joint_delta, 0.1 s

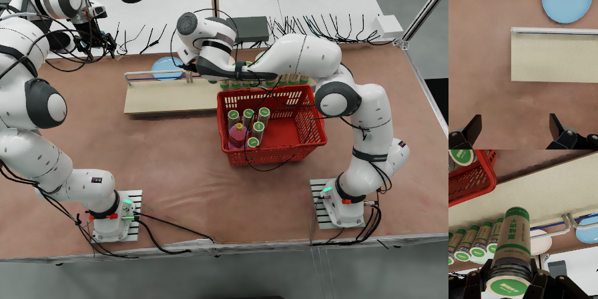R joints 34 39 37 -61 -52 95 -93, 526 33 370, 45 -17 -87, 32 95 -2, 53. L joints -2 3 0 -96 0 93 -4, 549 496 398, -9 0 -100, 1 -100 0, 89. Camera -293 11 1165, 44 -1 -90, -6 -100 -2

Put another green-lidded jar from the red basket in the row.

R499542505545486549385460 L500500500500500500500501
